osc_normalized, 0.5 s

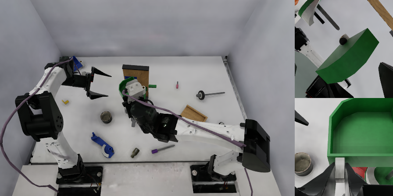R 257 77 247, 85 48 -23, 49 -87 0, 10. L 357 184 212, 15 -89 -44, 72 -21 67, 92. Camera -109 9 852, 53 -2 -85, -2 -100 1

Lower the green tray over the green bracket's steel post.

[0.027, 0.011, -0.051, -0.008, 0.015, 0.004, 1.00, 0.000, 0.000, 0.000, 0.000, 0.000, 0.000, -1.00]
